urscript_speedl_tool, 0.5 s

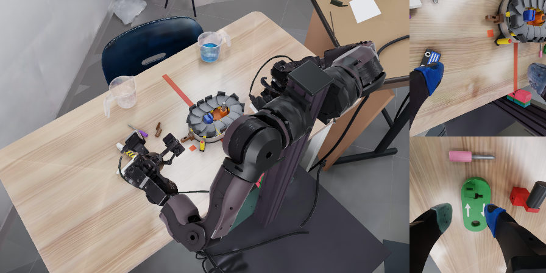R 235 1048 757, 1 100 1, -54 0 84, 35. L -118 949 533, 17 75 64, 72 -53 44, 92. Camera 1105, 0 85 53, 100 0 0

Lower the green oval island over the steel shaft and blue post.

speedl(in_tool([-0.001, 0.000, 0.031, -0.01, 0.00, 0.00]), a=5) # right
rq_move(157) # right
speedl(in_tool([0.000, 0.000, 0.000, 0.00, 0.00, 0.00]), a=5) # left
rq_move(0) # left
